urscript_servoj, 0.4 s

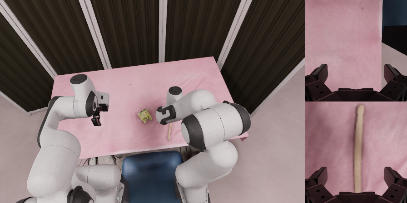R joints 12 -1 0 -157 0 156 -17, 390 -168 82, 0 0 -100, -28 -96 0, 85. L joints 0 -40 0 -154 0 112 45, 322 250 295, -4 0 -100, -100 -1 4, 85. Camera -150 -31 1195, 52 -2 -85, -7 -100 -2
servoj([0.2091, -0.0133, -0.0042, -2.7343, 0.0000, 2.7232, -0.2930]) # right
rq_move(0) # right
servoj([0.0055, -0.7066, -0.0044, -2.6878, -0.0044, 1.9477, 0.7852]) # left
rq_move(0) # left

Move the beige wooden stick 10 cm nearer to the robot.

servoj([0.2091, -0.2634, -0.0028, -2.7413, -0.0020, 2.4745, -0.2898]) # right
rq_move(1) # right
